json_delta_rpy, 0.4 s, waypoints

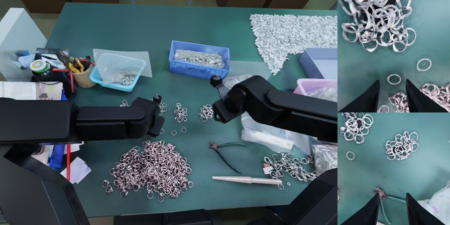R 487 -181 113, 10 4 -99, 41 -91 1, 38. L 482 71 22, 0 0 -100, -41 -91 0, 37. Base. Camera 264 47 583, 46 -9 -88, -9 -99 6

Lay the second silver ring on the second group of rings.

{"right": {"position": {"x": 0.0, "y": 0.1, "z": 0.2}, "rotation": {"roll": 0.6, "pitch": 0.0, "yaw": 0.2}}, "left": {"position": {"x": -3.6, "y": -0.9, "z": -6.5}, "rotation": {"roll": 0.0, "pitch": 0.0, "yaw": -0.3}}, "base": {"forward": -0.8, "left": -0.2, "turn_left": 0.0}}
